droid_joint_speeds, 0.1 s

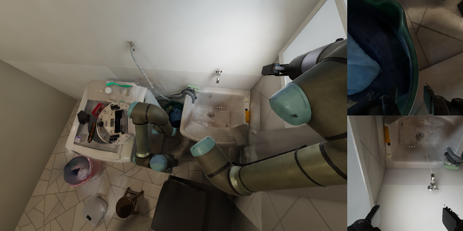R joints 40 -93 30 -50 -67 -42, 405 -324 939, 53 -1 -85, 3 100 1, 87. L joints 85 -46 138 -189 -90 -66, 417 312 12, 10 0 -99, -88 47 -9, 42. Camera 51 -45 1375, 32 19 -93, 15 -98 -15

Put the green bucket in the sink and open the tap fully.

[0.00, 0.00, 0.00, 0.00, 0.00, 0.00, 0.00, -0.01, 0.00, 0.01, -0.01, 0.00, -0.01, 0.53]
